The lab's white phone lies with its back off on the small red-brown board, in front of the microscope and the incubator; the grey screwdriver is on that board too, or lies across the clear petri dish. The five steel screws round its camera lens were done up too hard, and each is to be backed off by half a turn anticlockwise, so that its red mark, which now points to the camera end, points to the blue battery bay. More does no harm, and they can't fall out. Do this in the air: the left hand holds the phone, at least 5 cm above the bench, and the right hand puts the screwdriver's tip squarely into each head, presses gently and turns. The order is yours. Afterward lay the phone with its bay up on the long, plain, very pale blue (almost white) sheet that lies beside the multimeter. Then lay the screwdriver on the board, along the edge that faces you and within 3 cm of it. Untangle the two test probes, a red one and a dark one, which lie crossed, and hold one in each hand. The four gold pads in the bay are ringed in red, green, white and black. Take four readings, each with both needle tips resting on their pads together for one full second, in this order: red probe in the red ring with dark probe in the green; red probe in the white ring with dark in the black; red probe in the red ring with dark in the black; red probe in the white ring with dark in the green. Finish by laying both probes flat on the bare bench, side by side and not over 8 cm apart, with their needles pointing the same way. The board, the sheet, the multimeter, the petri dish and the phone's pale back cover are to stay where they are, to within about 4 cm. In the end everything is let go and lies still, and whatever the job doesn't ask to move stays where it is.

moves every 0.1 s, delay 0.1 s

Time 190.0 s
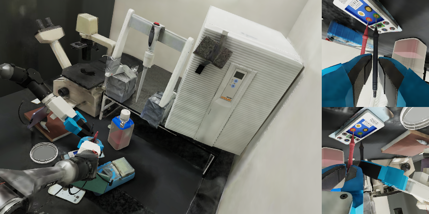C534 R478676417492559581402480505007 L475680425582551474516524596009

R501504499 L500503499
R500503498 L500503499
R500503498 L500503499
R500503498 L499503500
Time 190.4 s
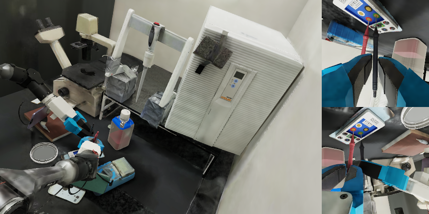C534 R479676417493559581402480506007 L475680425582551474516524596009

R500503498 L499503500
R500503499 L499502500
R500503499 L499502500
R500502499
R500502499
R500502499
R500502499
R500502499
R500502499
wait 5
R500495501 L501495500
R501488502 L501488500
R501482502 L501483500
R498476502 L501477500
R497477504502498499494 L501478499
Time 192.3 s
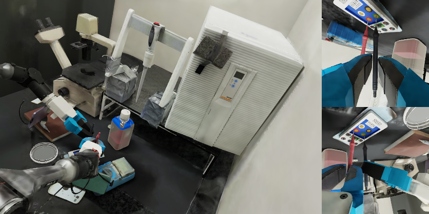C534 R480676416495561579402481508007 L475680425581552474515525596009

R495478506504498500494 L502479499
R495477508505498500494 L503478498501501497492
R495478508505498500494 L503478498501501496492
R493478506505498500494 L502478497501500496492
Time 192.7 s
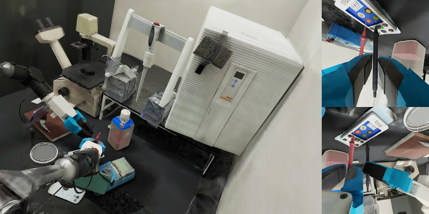C534 R480676416495563578402481508007 L475680425580554474515525596009

R492478505505498500494 L501478496501500496492
R489482502504499500494 L497482493500500496492
R486485499504499501494 L494484491500500496492
R487489497503499501494 L494485492500500496492
